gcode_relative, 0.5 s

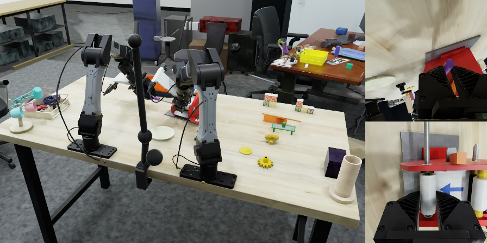R 375 -11 72, 59 22 -78, 81 -16 57, 26. L 409 172 77, 16 -62 -77, 92 -18 35, 14. Camera -879 -484 740, 81 31 -49, 36 -93 0

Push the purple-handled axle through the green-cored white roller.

T1 G91 G1 X0.2 Y0.2 Z0.5 A0.0 B0.0 C0.0 S23.5
T2 G91 G1 X-1.7 Y-9.4 Z0.2 A0.0 B0.0 C0.0 S0.0
